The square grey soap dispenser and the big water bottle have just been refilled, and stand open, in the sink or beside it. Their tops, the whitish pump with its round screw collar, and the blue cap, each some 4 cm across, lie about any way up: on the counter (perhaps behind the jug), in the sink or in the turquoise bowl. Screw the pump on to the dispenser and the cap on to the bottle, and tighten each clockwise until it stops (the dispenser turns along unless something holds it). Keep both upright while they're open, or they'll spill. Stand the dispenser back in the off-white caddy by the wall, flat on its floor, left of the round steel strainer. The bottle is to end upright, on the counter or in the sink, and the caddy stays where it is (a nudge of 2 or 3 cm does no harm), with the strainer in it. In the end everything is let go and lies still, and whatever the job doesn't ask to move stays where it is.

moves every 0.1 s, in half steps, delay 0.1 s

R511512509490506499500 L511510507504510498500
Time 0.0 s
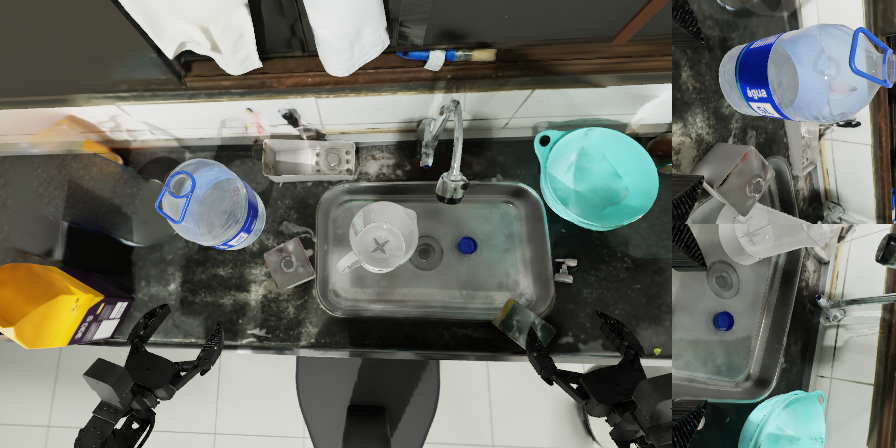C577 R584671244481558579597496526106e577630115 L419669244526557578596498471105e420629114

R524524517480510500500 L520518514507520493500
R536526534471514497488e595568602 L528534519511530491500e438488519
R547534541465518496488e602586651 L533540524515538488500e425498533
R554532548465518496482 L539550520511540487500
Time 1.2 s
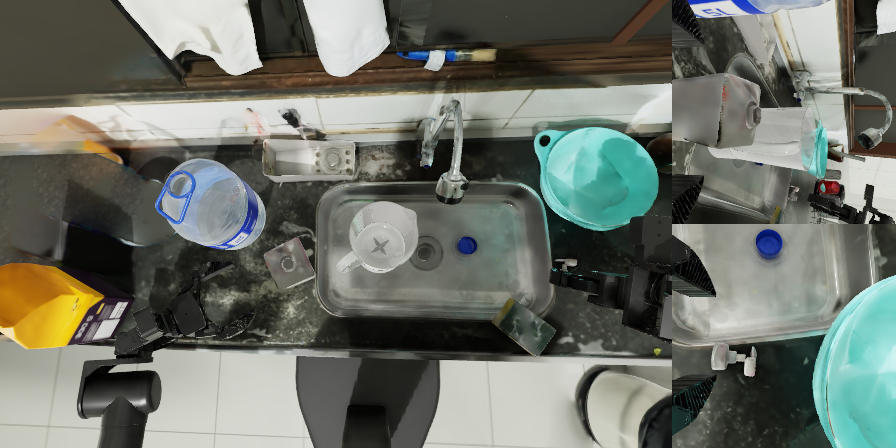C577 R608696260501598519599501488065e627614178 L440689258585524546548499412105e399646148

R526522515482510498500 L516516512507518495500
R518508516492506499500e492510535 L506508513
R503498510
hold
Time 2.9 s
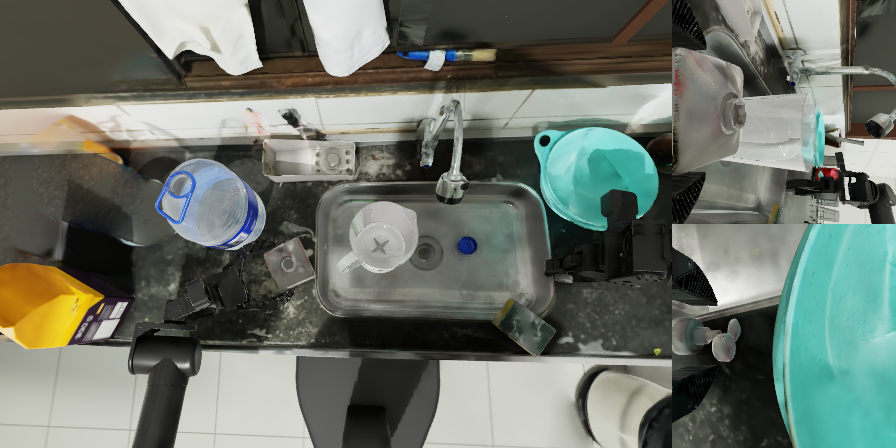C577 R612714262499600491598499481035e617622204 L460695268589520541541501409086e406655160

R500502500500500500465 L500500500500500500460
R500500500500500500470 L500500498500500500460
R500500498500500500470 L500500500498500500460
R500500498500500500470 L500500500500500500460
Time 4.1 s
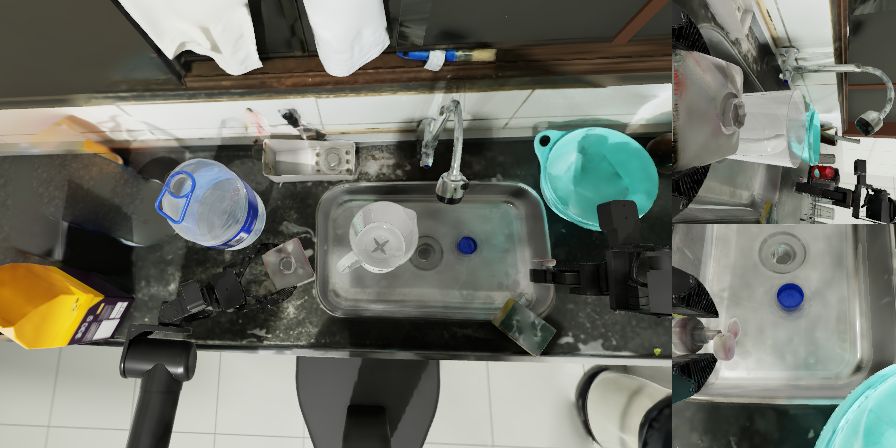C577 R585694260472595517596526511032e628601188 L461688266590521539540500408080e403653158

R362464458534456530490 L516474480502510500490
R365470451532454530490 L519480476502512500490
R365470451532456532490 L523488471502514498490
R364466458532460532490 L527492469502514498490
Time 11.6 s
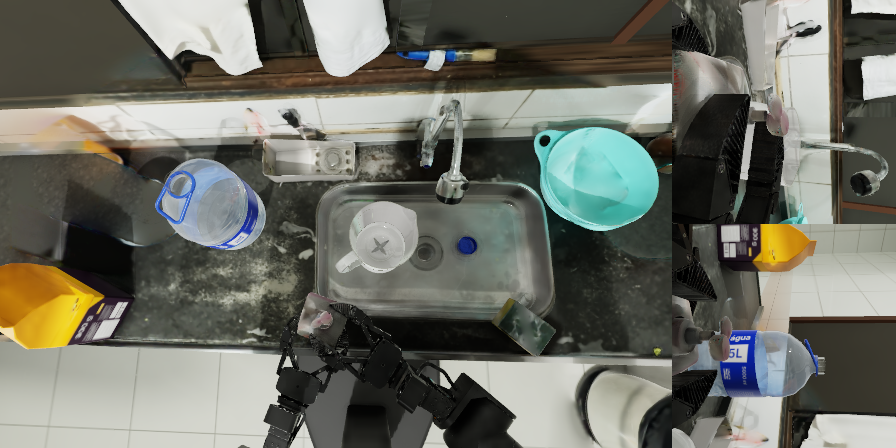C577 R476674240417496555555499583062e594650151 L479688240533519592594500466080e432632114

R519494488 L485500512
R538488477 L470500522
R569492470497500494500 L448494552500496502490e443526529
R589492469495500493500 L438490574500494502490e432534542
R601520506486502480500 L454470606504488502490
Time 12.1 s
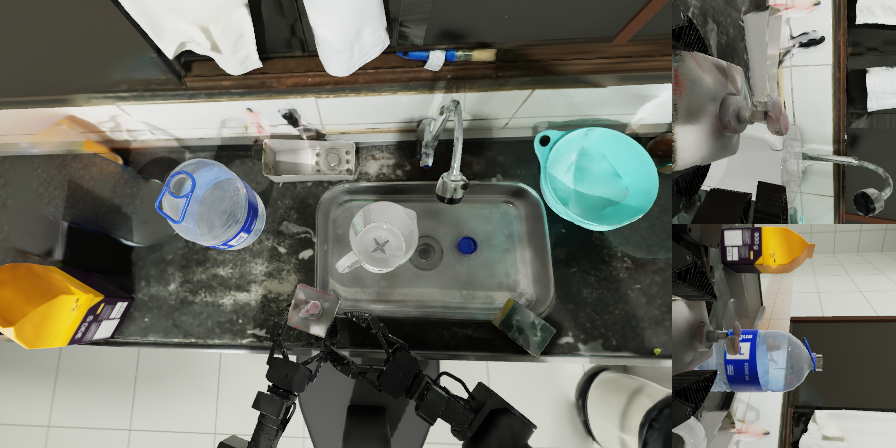C577 R488671235417498555555499583062e603643150 L470688249531520593595500468080e428637118

R606550542478504468500 L469462629502482500490
R608554564478504466500e562438533 L485452643504478498490e510584587
R606556566478504464500e551444536 L491450648504478500490e505588610
R607556568478504464505 L507452646504482500490
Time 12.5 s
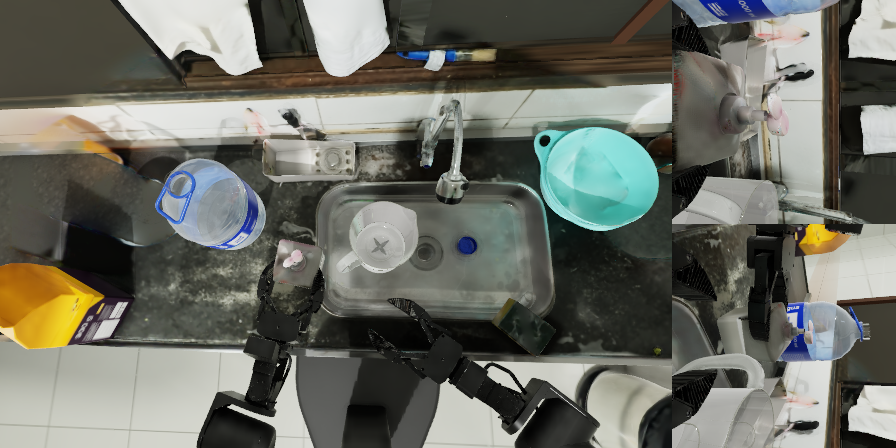C577 R510684245422528556558501581062e617629156 L465682275517521596598501482080e429651134

R607554568478502464505 L509452648504482498490
R607554572478502464505 L509458648502482498490e533562645
R608552576480504464500 L505460648502482500490e522546656
R610554578480504464500e504504550 L485464647504488502490
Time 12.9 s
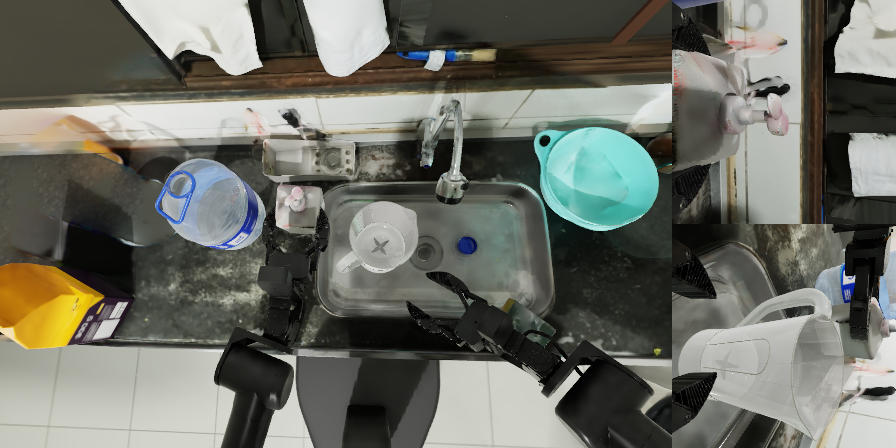C577 R532698258433556549561502580068e623623166 L466675304504521598600500496080e435663160

R608554578478504464500e494520553 L464470641504490500490
R608550582478506466500 L446490623502492500490
R604548580478506466500 L450500607e466490603
R606550580478506466505 L465516577e457486578
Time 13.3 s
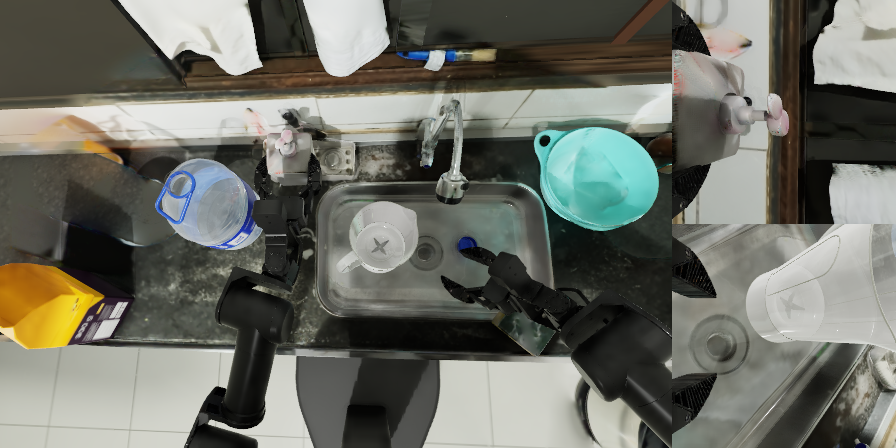C577 R555711271452579538563501578068e621626179 L459673329501520598600498500080e437665183

R602550581478504466505 L479518559
R561526553488502481500 L500516530
R513502525 L499508510e491496513
Le491498505
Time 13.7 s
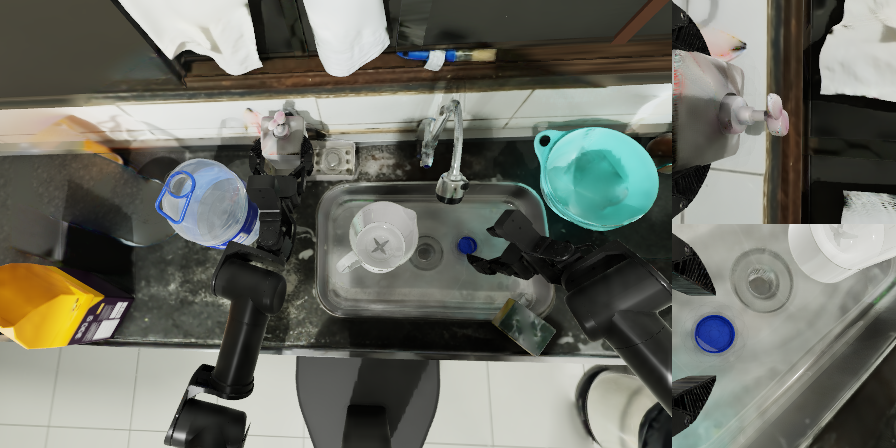C577 R568717281465589530564499577072e618630190 L457675336500519598600499500080e432664191

hold
hold
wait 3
L496502498498498500490
L496508496496500500490
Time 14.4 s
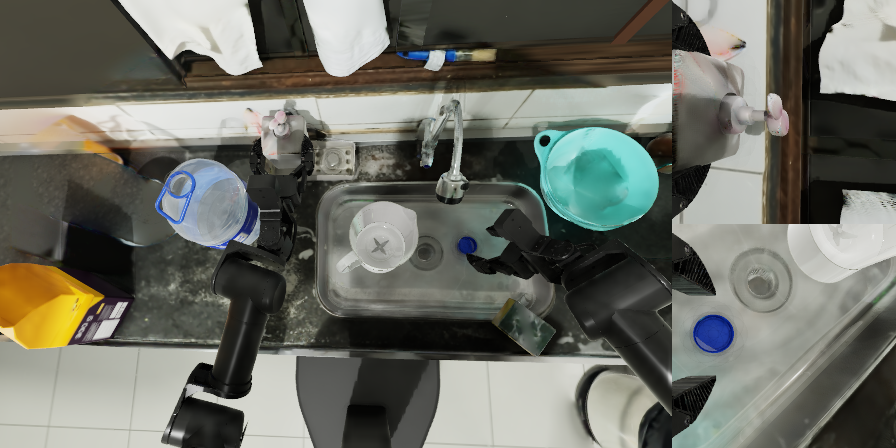C577 R568717281465589530564499577072e618630190 L456676336499520598600500501080e431663192

L498504498e469492510
L498506498e463492510
L502506500
L506514499
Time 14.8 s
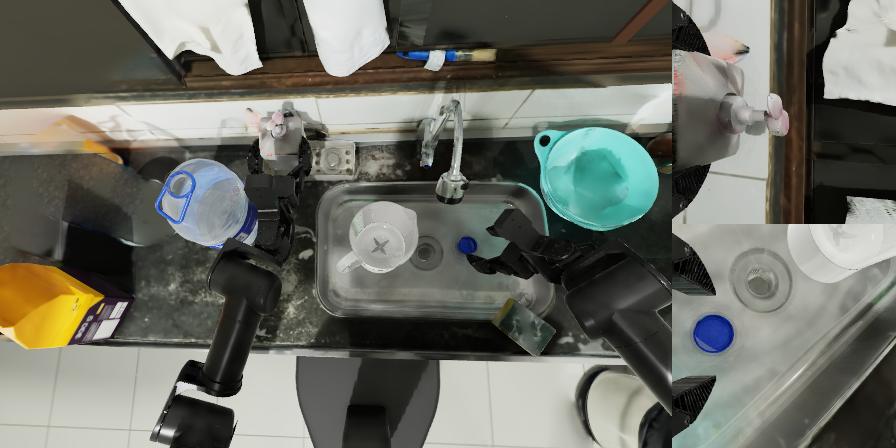C577 R568717281465589530564499577072e618630190 L456677336500521598600500500080e427662193

L502510500
L502510500e479492509
L504510500e475492511
L502512500
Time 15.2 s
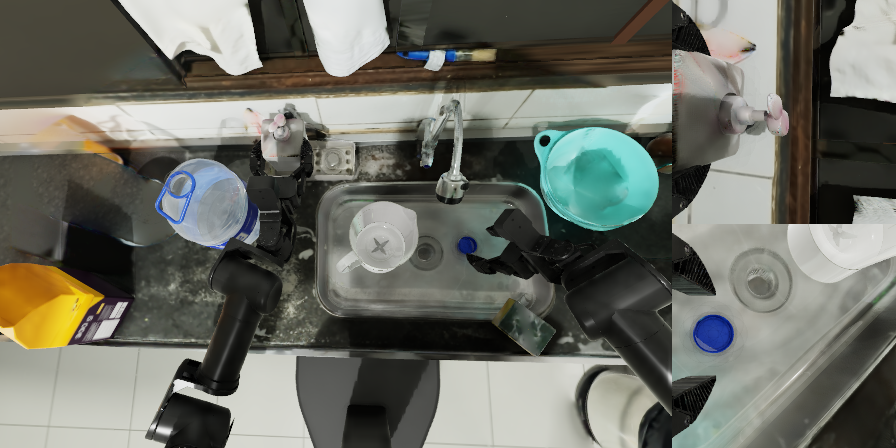C577 R568717281465589530564499577072e618630190 L456679336499521598600500501080e425662194

L504508500
L502510500
L502510500
L502512500e485494508
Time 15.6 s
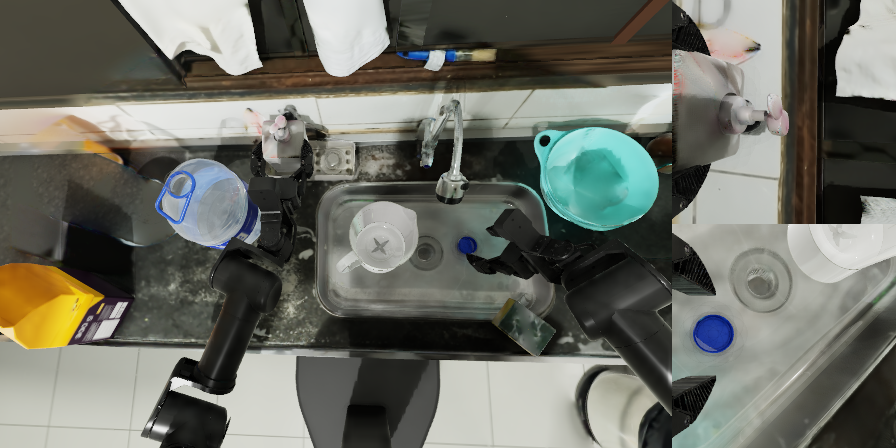C577 R568717281465589530564499577072e618630190 L456681336500521598600500500080e423661194

L504510500e483492508
L502506500
hold
hold
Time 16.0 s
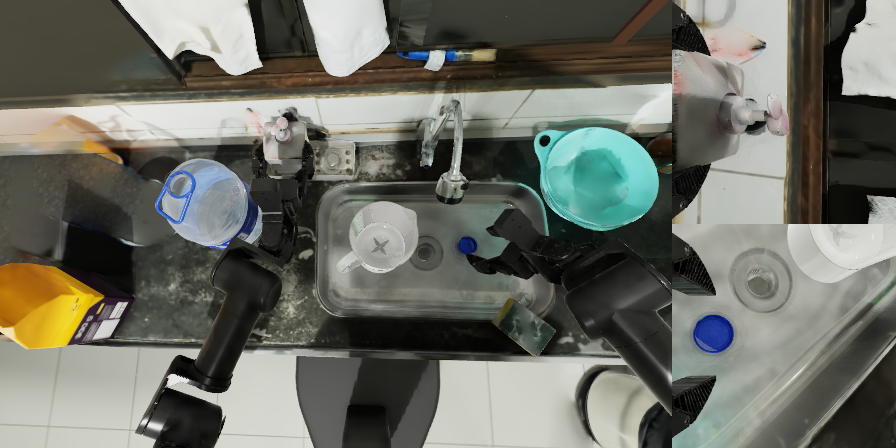C577 R568717281465589530564499577072e617631191 L456682336500521598600500500080e422661195

hold
R492528503 L500520500
R485558508 L500540500
R482568502 L502552498
R484560504 L504548498
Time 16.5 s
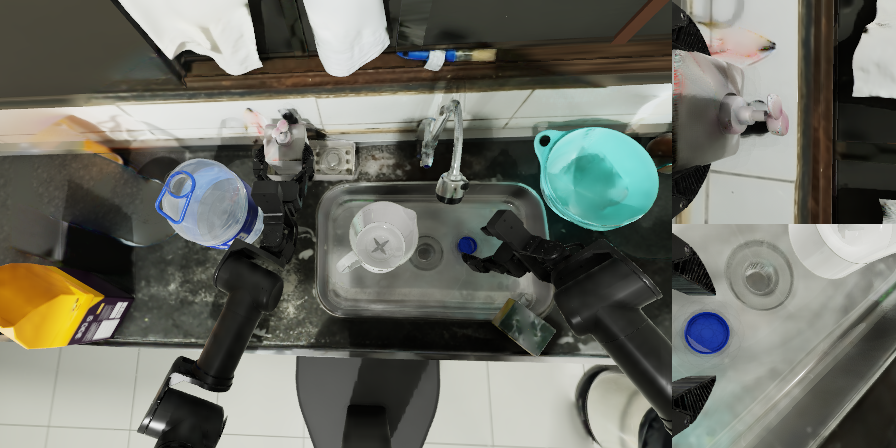C577 R565726282465589530564499577072e614634192 L456688336500521598600500500080e423661195

R491544507 L504538498
R491536505 L504530498
R496518504500502498460 L504516500498500500519e493496509
R498506500500500500460 L502508500498500500519e491496507
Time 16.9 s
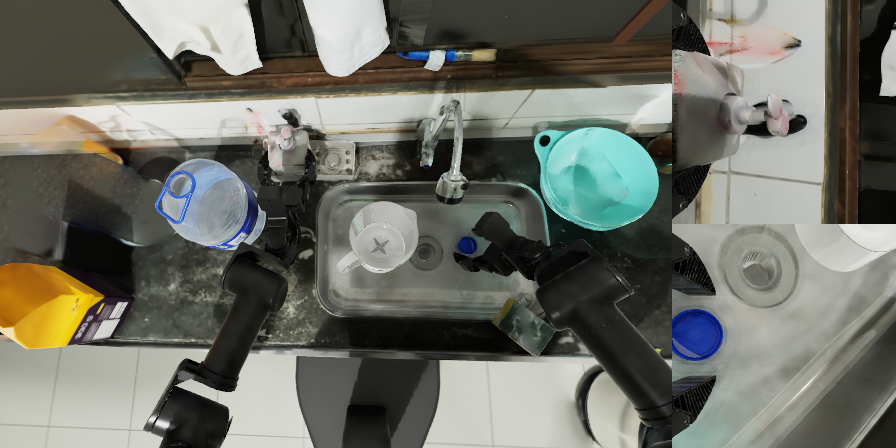C577 R564734283465589530564499577064e611638193 L456693336499521598600499501080e425661196

R500500502502500500460 L502506498498500502517
R504500500500500500460 L502512496498500500509
R504502498500500500460 L504512496
R504500500500500498460 L504512496
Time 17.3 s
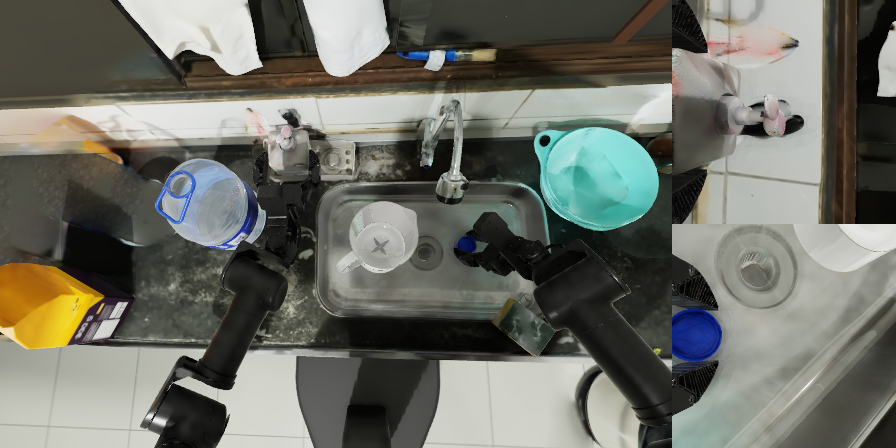C577 R563733283465588531564499577046e610639193 L456692336499520598600500501099e424661196

L504508496
L502506498
R504476496 L502486498
R507452491500500502490 L500466498
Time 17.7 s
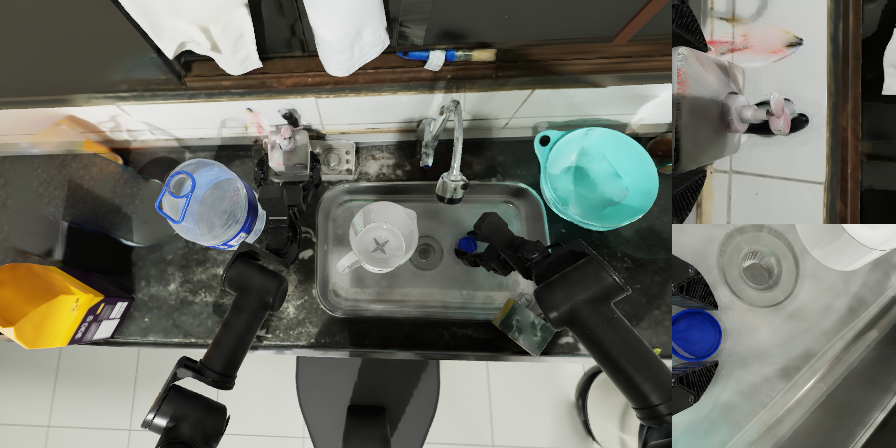C577 R564732282465589530564499577046e612637193 L457693336500522598600500500099e423661196

R499418478491506513490 L501438490
R488400463483510524490 L502426480502498500500
R467412458477514541490 L520424447502496500487
R450438448470518552490e501510472 L531432420502494500487
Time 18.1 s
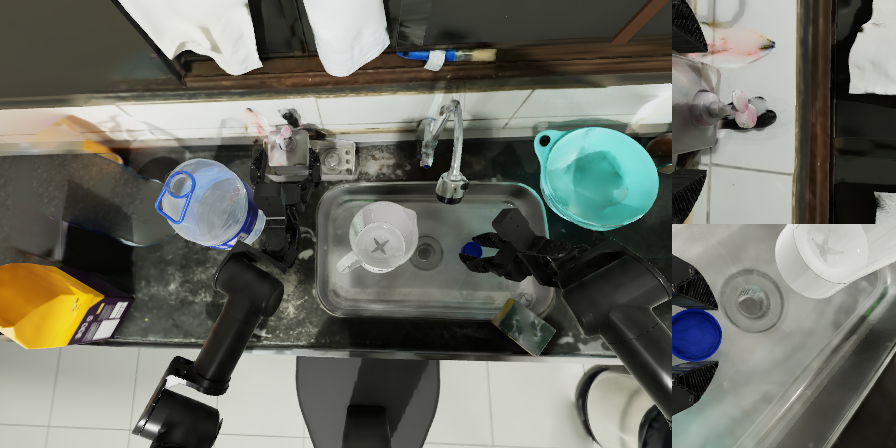C577 R559714275450584523567520572046e616633189 L458680331497521598600500503097e419660191

R447454440464520555490e489524471 L546442398500506500480
R441454443462522557490 L551448387500518500486
R443454446462522555490 L547450384500534496487
R443456444462520557490 L546456380499546490492
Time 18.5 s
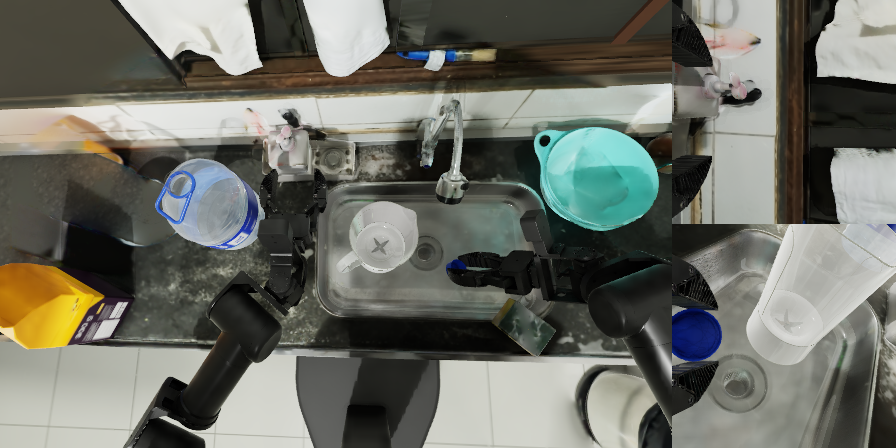C577 R546704263422562512558564551046e614637184 L468669309510522597599498490076e410658179

R440450449462522557490 L529458390500554486500
R436448451460522555490 L526466398498560482500e403426431
R429436462460522553490 L517470403498558484500e415420446
R424430473460524553490 L515468406498558482500
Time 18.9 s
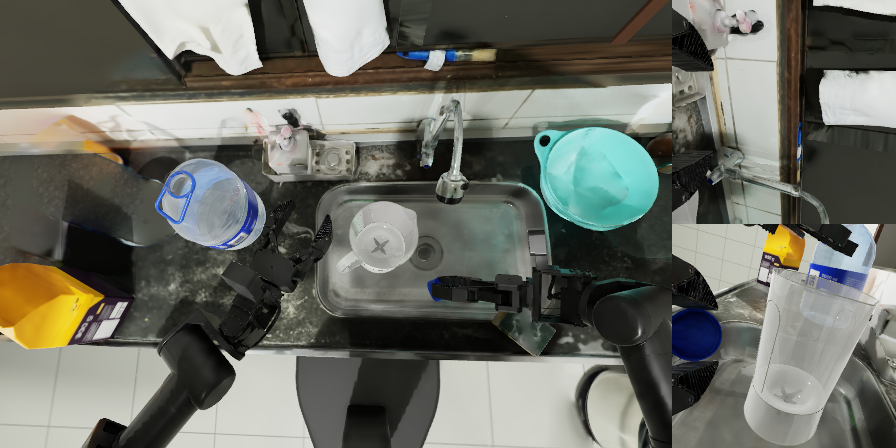C577 R532691253405529512531593521046e607644177 L476661287553518583585485449072e391645167

R418416486460526553490 L517470405498560482500
R414412490458526551490 L515472408498560484500
R413406496458526553490e457526443 L517476405498560484500
R411408496456524552490e466512432 L517474407498558484500e481472508
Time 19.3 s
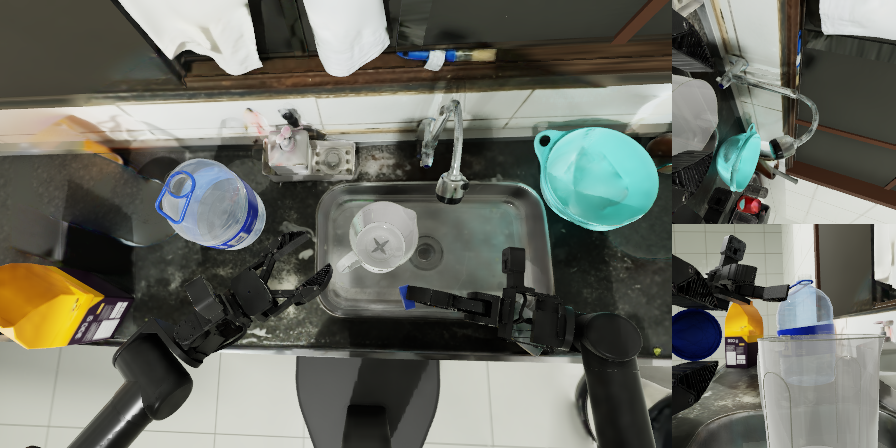C577 R515670253404496528493599490046e594654167 L482654265586509550550474417072e380632165

R401414483454520550490 L517474409498558482500e492490515
R398406486456520552490 L518472411498558482500
R436442485475510531490 L509484455501532490500
R477478489495502511490 L503496492502508498500
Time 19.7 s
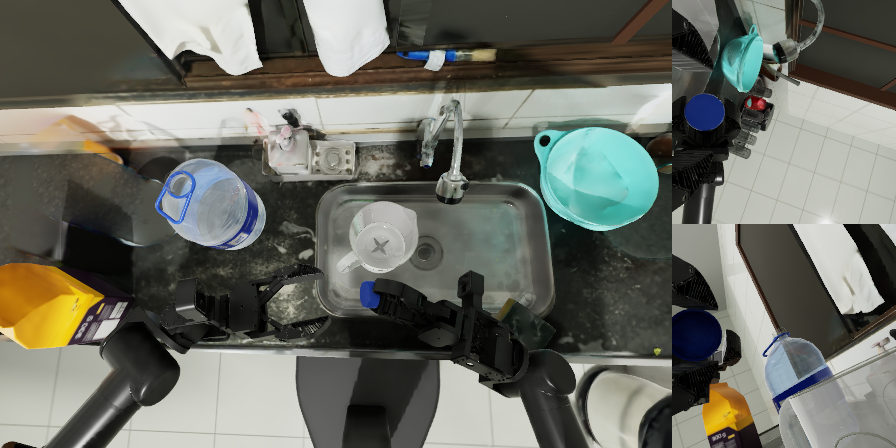C577 R497654251413478543461586466046e586656154 L485649248599498515514469406072e378629167

hold
hold
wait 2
L512502501
L526504501
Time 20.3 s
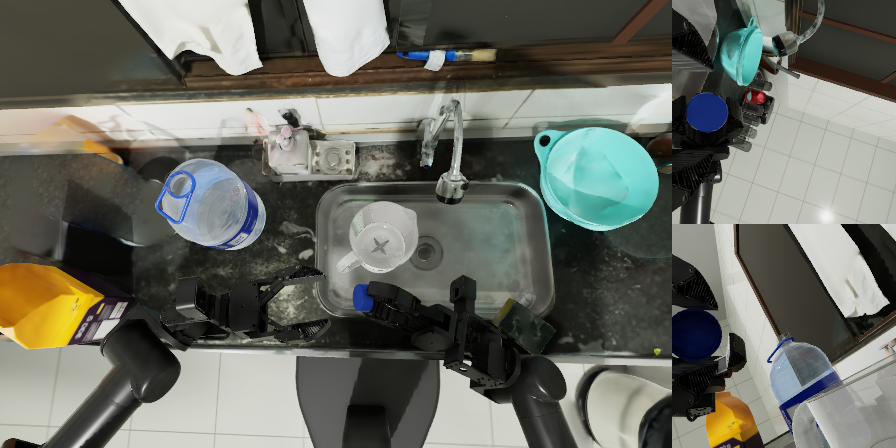C577 R497654251413477544461586467046e584656153 L486649249599498515514470406072e379630169

L540506501
L548506500
L544506501
L538504502
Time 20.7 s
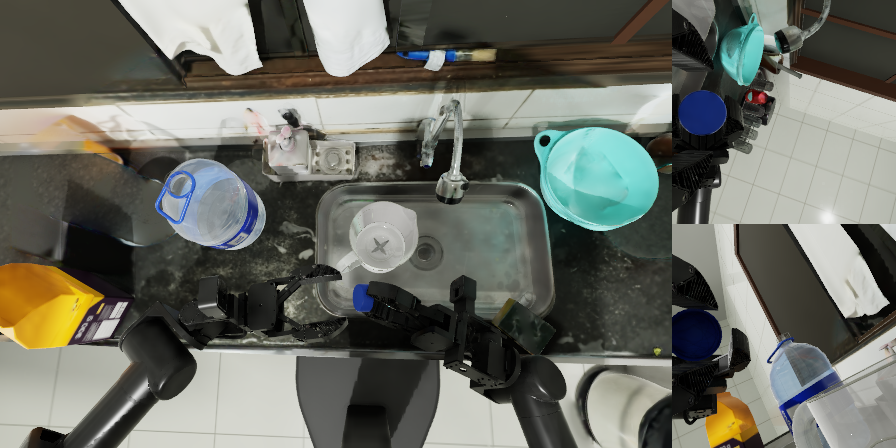C577 R497654251413477544461586467046e584656153 L495651249599499515514470406072e382636170

L530504502
L526504501
L514502500500500500460
L504500500500500500460
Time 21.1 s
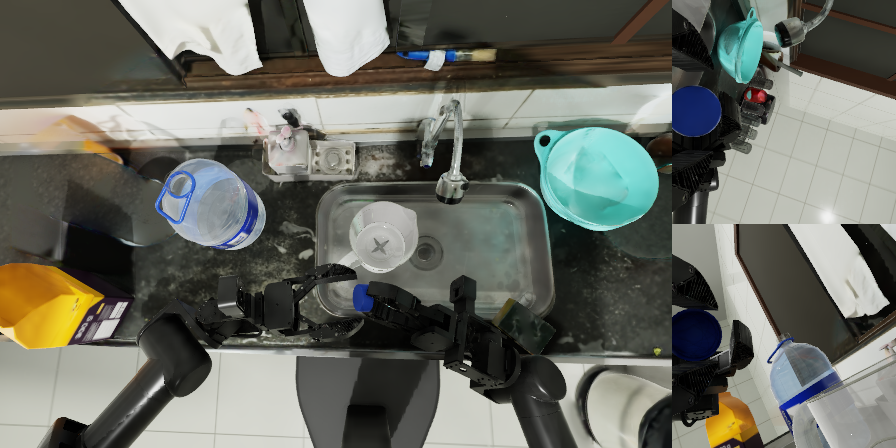C577 R497654251413477544461586467046e584656153 L500652249599498515514470406063e385640172

L500500502500500500460
L500500500500500500460
L500500500500500500460
L500500500500500500460
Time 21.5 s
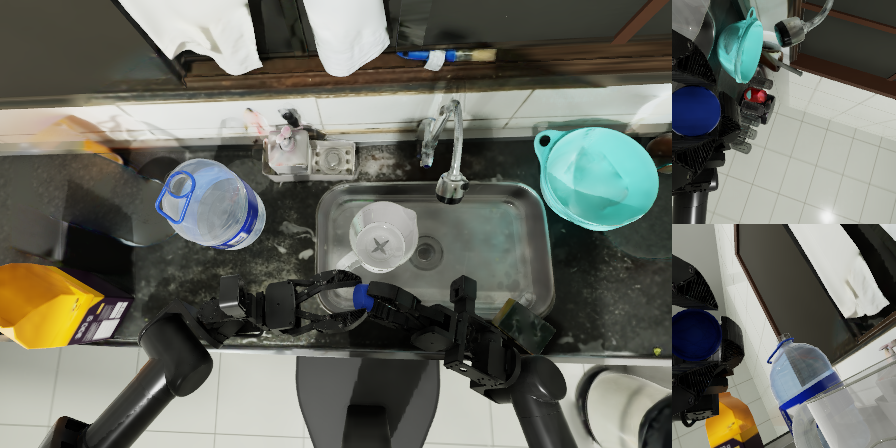C577 R498654251413477544461586467046e584656153 L500652249599498515514470406046e385640172

R500500500498500500526
R500500500498500500526
R498500498500500500523
R498500498500500500510
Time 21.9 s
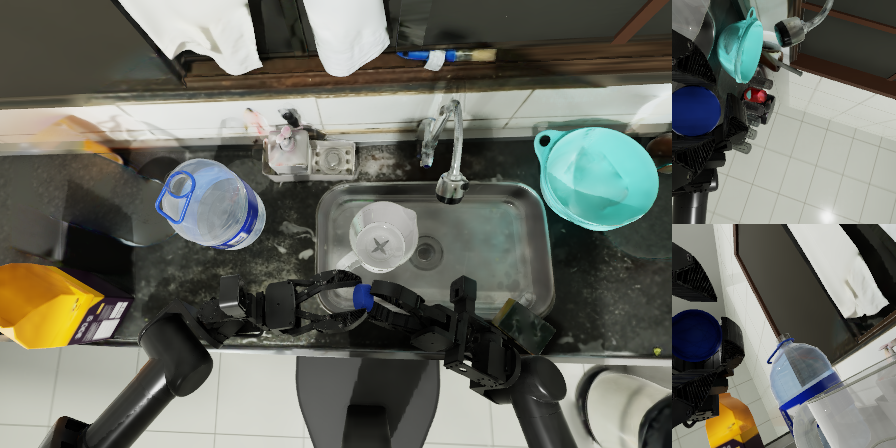C577 R497654251413478544461586467068e584656152 L500652249599498515514470406046e385640172

R500500500
hold
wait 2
R520508496
R539516491
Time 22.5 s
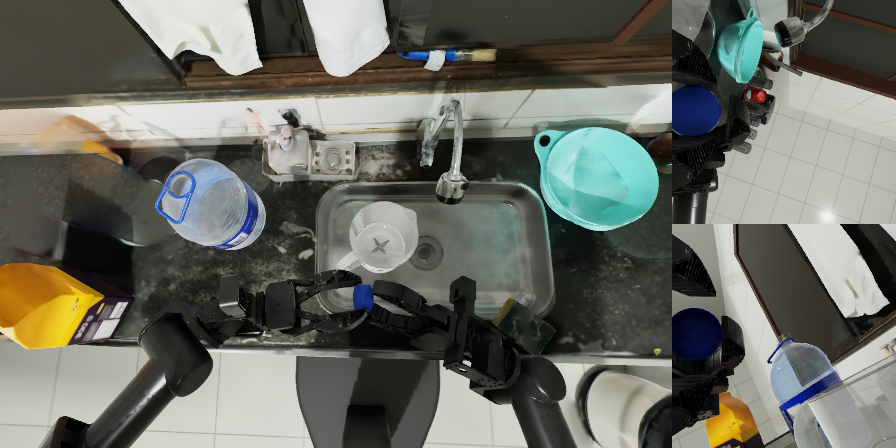C577 R498654251413476544460585467071e586655152 L500652249599498515514470406046e384639172

R575526487 L486490520491490507490
R601526482 L472482540484478514490
R621520482 L456468558479468523490e466454502
R631510481 L450464568473460527490e467452512
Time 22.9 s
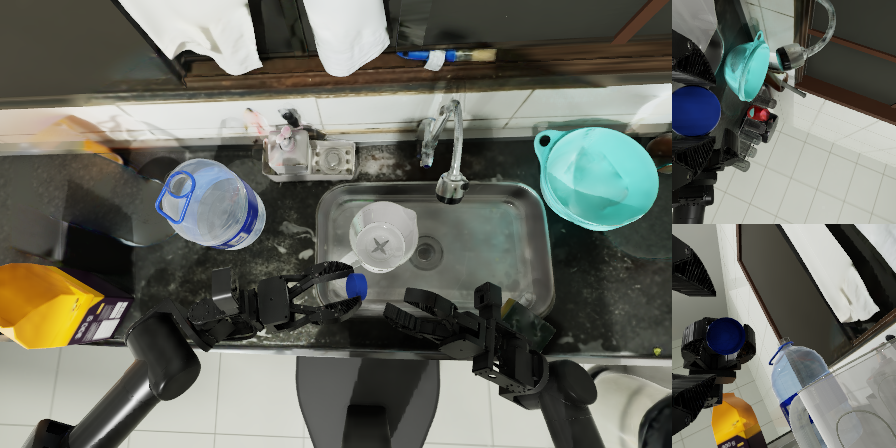C577 R516657247413476543460585467071e594650152 L495650257595510530531460414046e381634174

R635508482 L444454573473458529490
R635508482 L444454573473458529490
R582508492e548462514 L445450577475460531490
R528506501e529476511 L447450579475460529490
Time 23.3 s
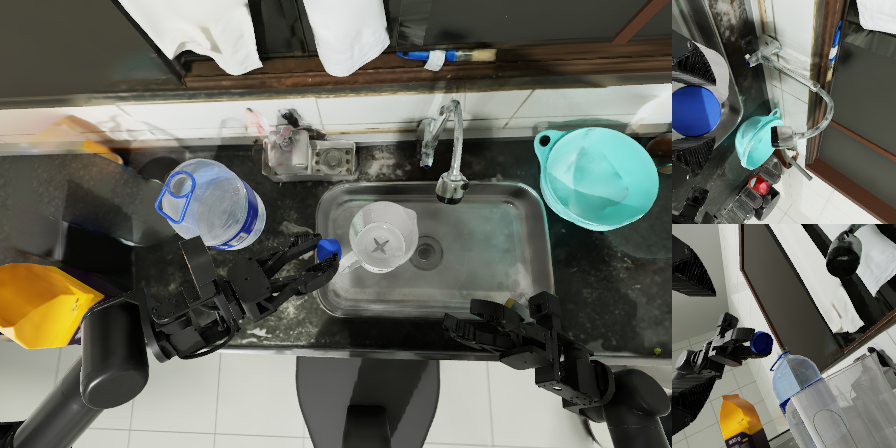C577 R540657244414476545460586467071e604643153 L483643272576539552565453440046e376625183

R498504496 L445450581475458529490
R498502496 L445452579473458529490
L449448581475460527490
Re515488506 L449448581475460527490
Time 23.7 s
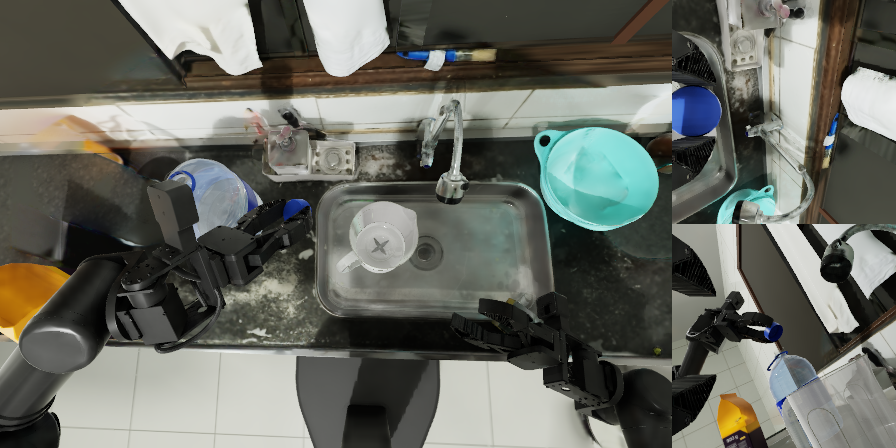C577 R540658244413477544460586467071e607641154 L470635288546565560589461476046e379619204

Re517484508 L446454571475456525490
L441458561475454523490
L435466544476452519490e498388549
L424470535478446519490e476336521
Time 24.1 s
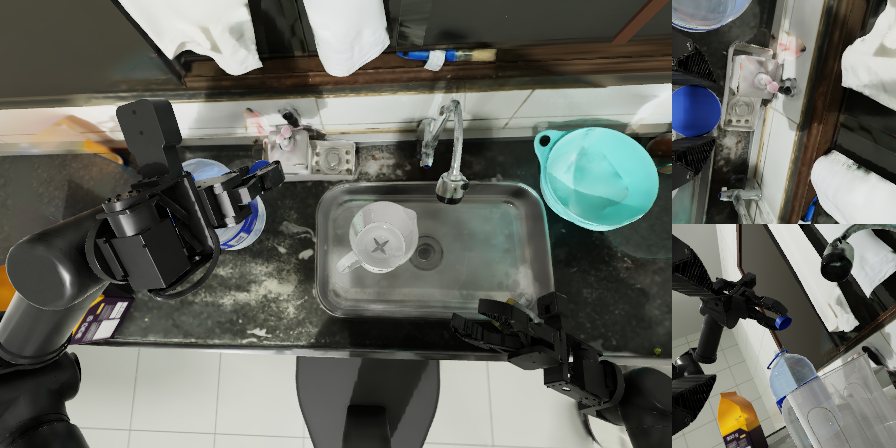C577 R540658244413478544461586466071e609639154 L458628300515582555596474513046e385608221

L400476520482442520490
Re517484510 L392482509484438518490e488348487
Re519482510 L389484497488438516490
L390488489490438515490
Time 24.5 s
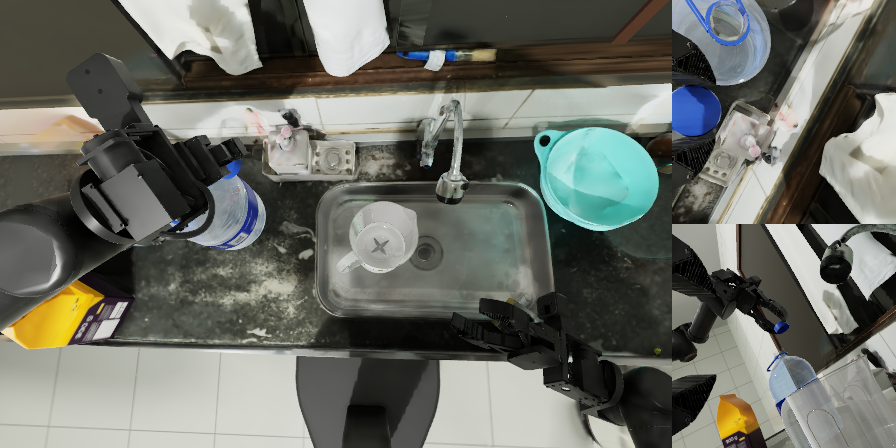C577 R540658244413477544461586467071e610638154 L439625302484589543583488554046e383580221

L391490485490440515490
L393490484489440513490
L424514491493458509490
Re515486508 L457542497497478506490
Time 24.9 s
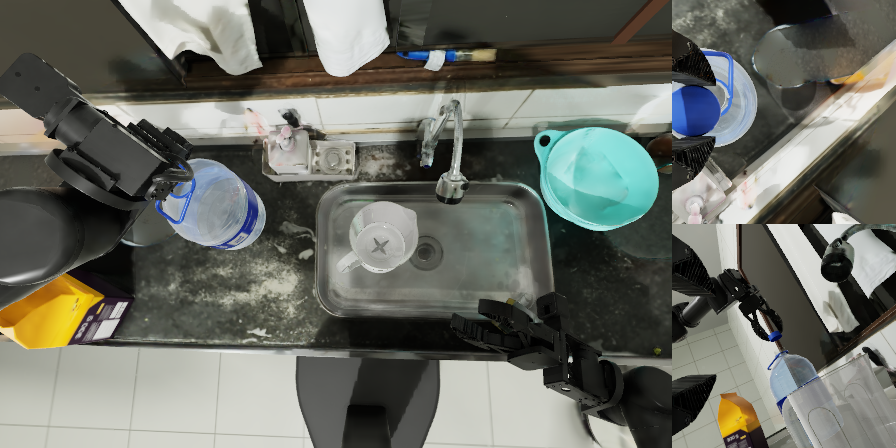C577 R540658244413477544461586467071e611637155 L420625299463589527556499582046e386564219

Re513488509 L485538496498492502490
L497516494
hold
hold
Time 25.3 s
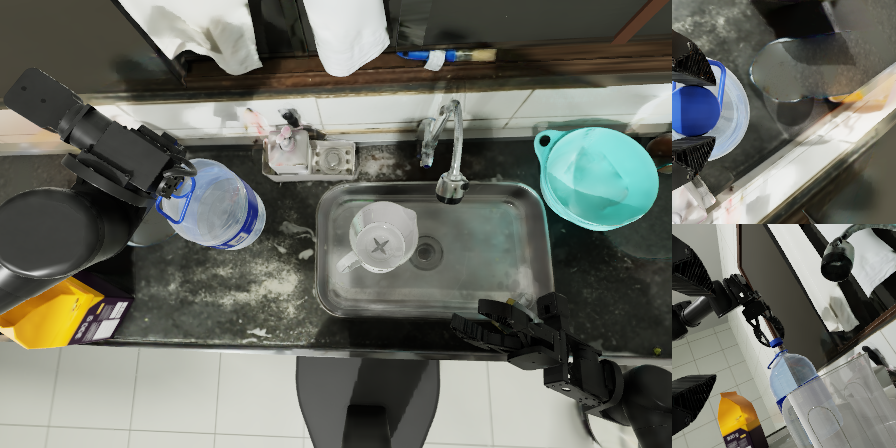C577 R540658243413478544461586466071e612636155 L418630298461589525554500584046e386564219

hold
hold
hold
hold
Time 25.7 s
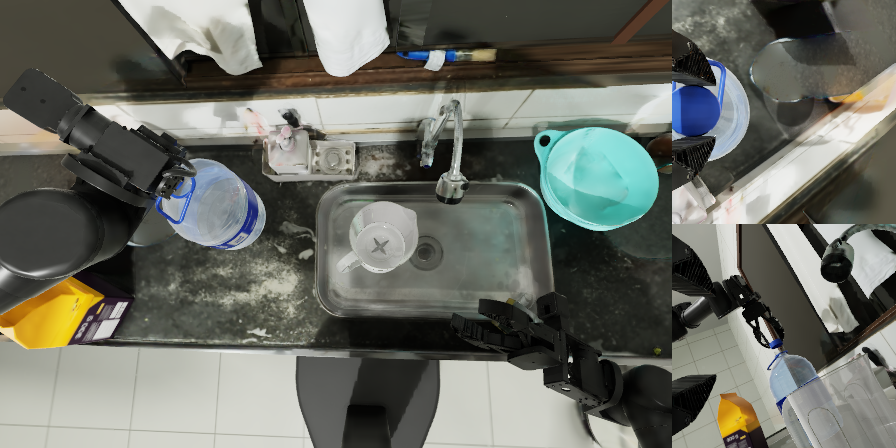C577 R540658244413477544461586467071e612636156 L418630298461589524554500584046e386564219

hold
L498510500
L496522498
L497532494
L499532494
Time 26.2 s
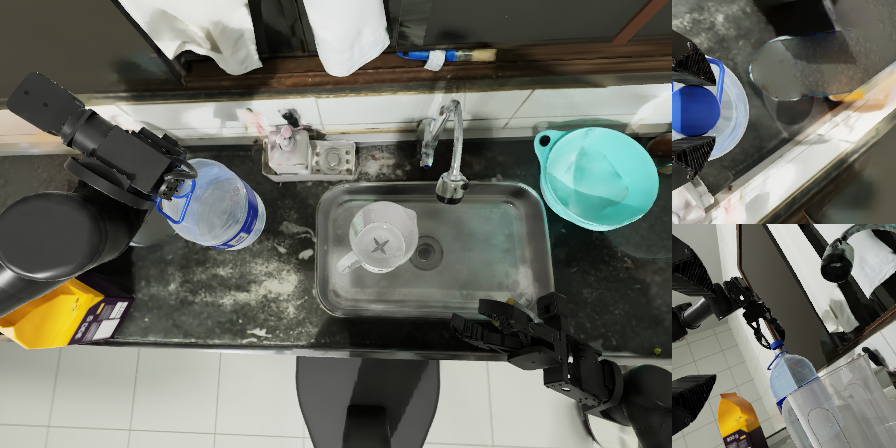C577 R540658244413477544461586467071e612636156 L418633298462589525554499584046e386565219

L499524494
L499522494
L499522494
L499524494
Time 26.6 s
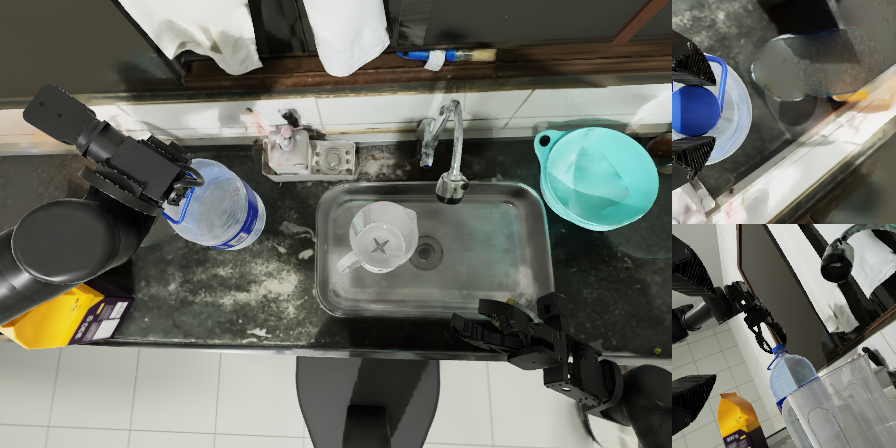C577 R540658244413477544461586467071e612636156 L418637298462589526554499584046e385566219

L499520494496508500490
L499516494496516500490
L499516494498528500490
L499516492498536500490
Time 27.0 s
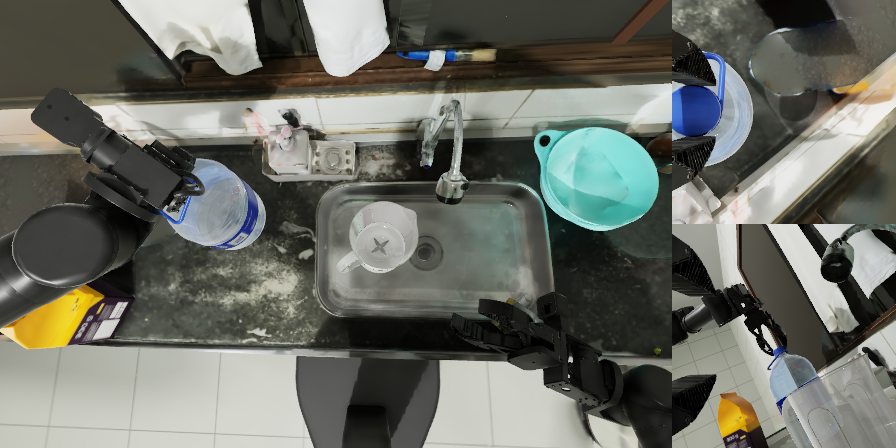C577 R540658244413477544461586467071e612636156 L418638299464588531563499577046e383568217

L499516492496538500490
L499518490494538501490
L499518490494538501490
L499518490496538500490
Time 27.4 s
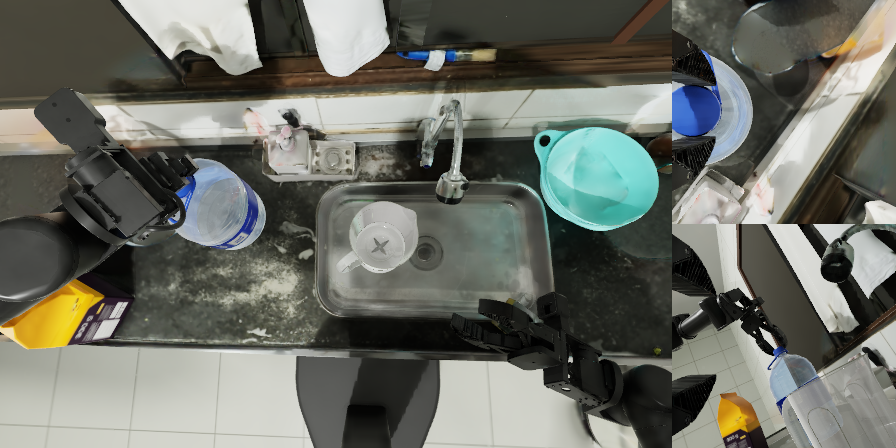C577 R540658244413477544461586467071e612636156 L418638299474588540583499556046e378570211

L499516490496538498490
L499516490494538499490
L499516492494538501490
L499516490494538501490
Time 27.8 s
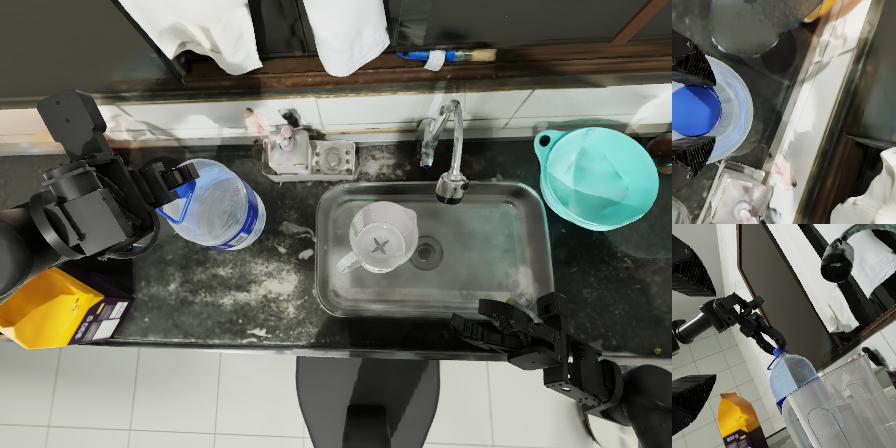C577 R540658244413477544461586467071e612636156 L419638299486588546595499530046e375572206

L499518490496536500490
L499520490496536500490
L499520490494538501490
L499518488494538501490
